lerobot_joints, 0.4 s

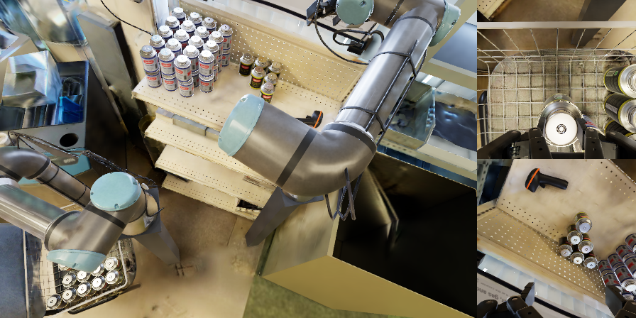R joints 44 -127 111 -96 -69 -41, 378 -372 425, 49 0 -87, 2 100 1, 88. L joints 144 11 107 -207 -90 -45, 92 654 -521, 0 0 -100, -99 -15 0, 44. Camera -298 107 876, 45 -20 -87, -22 -97 11
{"right_j1.pos": 44.0, "right_j2.pos": -126.6, "right_j3.pos": 110.8, "right_j4.pos": -96.0, "right_j5.pos": -69.4, "right_j6.pos": -41.0, "right_grip.pos": 100, "left_j1.pos": 144.1, "left_j2.pos": 10.8, "left_j3.pos": 106.7, "left_j4.pos": -207.3, "left_j5.pos": -90.2, "left_j6.pos": -44.8, "left_grip.pos": 50}

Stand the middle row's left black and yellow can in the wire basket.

{"right_j1.pos": 44.0, "right_j2.pos": -126.6, "right_j3.pos": 110.8, "right_j4.pos": -96.0, "right_j5.pos": -69.4, "right_j6.pos": -41.0, "right_grip.pos": 100, "left_j1.pos": 147.9, "left_j2.pos": 20.7, "left_j3.pos": 102.4, "left_j4.pos": -212.9, "left_j5.pos": -90.2, "left_j6.pos": -42.9, "left_grip.pos": 22}
